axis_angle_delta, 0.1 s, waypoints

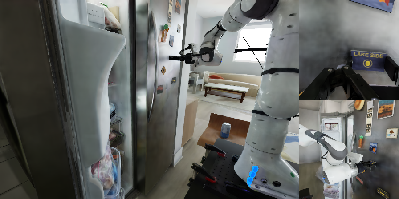R 611 -369 1224, 100 4 0, 4 -100 4, 56. Camera 79 651 1241, 55 -78 -30, -81 -59 3

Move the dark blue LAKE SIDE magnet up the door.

position: 0.3 -0.5 -0.3; rotation: 0.27 0.48 -0.84 0.9; gripper: 4.1
